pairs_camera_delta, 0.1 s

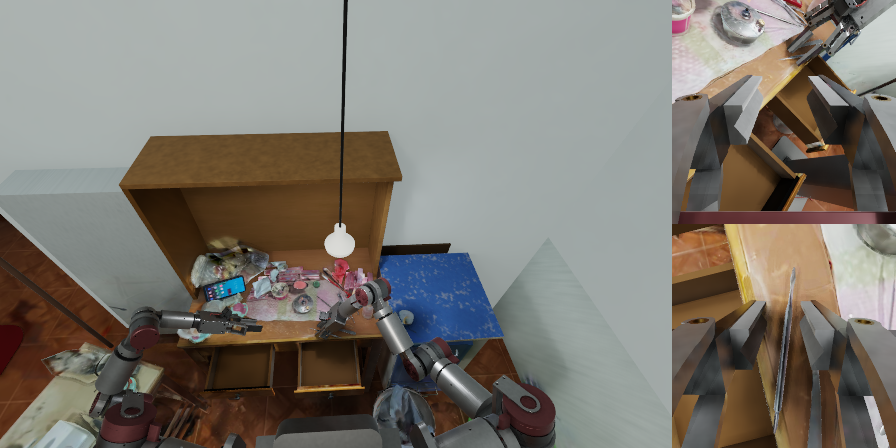R -65 419 1223, -44 55 71, 20 -71 67, 26. L -283 356 1088, 75 26 61, 59 17 -79, 35. Camera 1200, 1 -68 -73

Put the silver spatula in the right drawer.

R: position x=+2 y=+0 z=+3 rotation rx=+0.2 ry=+0.2 rz=+0.2 grip=+1 | L: position x=+0 y=+0 z=+0 grip=+1
